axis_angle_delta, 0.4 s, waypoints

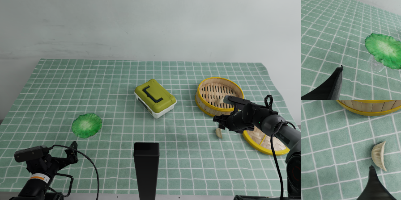R 299 -302 89, 40 4 -92, -19 -97 -13, 38. L 171 307 130, 92 3 -39, 12 -97 22, 100. Camera -128 -4 739, 65 1 -76, 1 -100 1

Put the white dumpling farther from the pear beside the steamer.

right position: 2.6 -0.6 0.7; rotation: 0.27 0.31 -0.91 7.0; gripper: 3.8
left position: 0.0 0.0 0.0
